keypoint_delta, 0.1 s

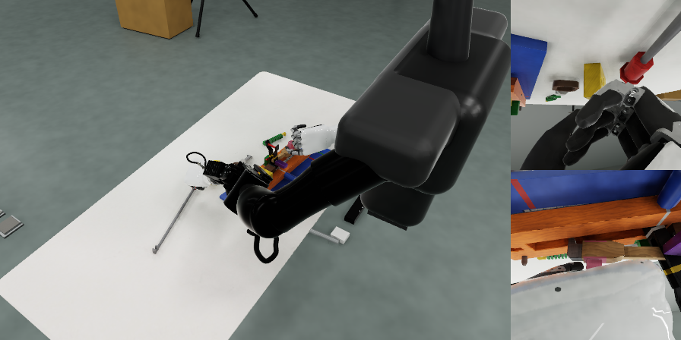R 109 771 1021, -64 63 44, -65 -14 -75, 30, tips -36 121 221, -30 167 205, -40 120 158, -60 125 150, -80 130 142. L -132 783 922, 22 50 84, -97 0 25, 34, tips 36 120 223, 31 170 207, 41 123 159, 61 128 151, 82 134 144. Camera 841, 0 65 76, 100 0 0

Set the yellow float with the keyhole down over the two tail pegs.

R500500500505501506495499494t500501500i500499500l500500500 L502506504495500502505500499i500500500
